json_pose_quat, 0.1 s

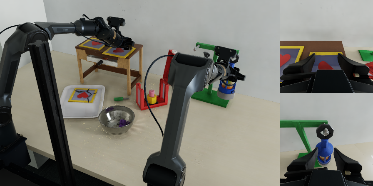R 582 -344 183, 91 -18 -38, -19 -98 1, 49. L 558 131 215, 78 2 -62, 2 -100 0, 70. Camera -442 -448 706, 75 37 -54, 44 -90 0
{"right": {"position": [0.582, -0.344, 0.183], "rotation": [0.057, 0.828, -0.077, 0.552], "gripper": 0.049}, "left": {"position": [0.558, 0.131, 0.215], "rotation": [0.005, -0.901, -0.009, -0.433], "gripper": 0.070}}

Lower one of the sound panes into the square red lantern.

{"right": {"position": [0.557, -0.315, 0.183], "rotation": [0.032, 0.820, -0.036, 0.570], "gripper": 0.050}, "left": {"position": [0.553, 0.132, 0.210], "rotation": [0.007, -0.907, -0.008, -0.422]}}
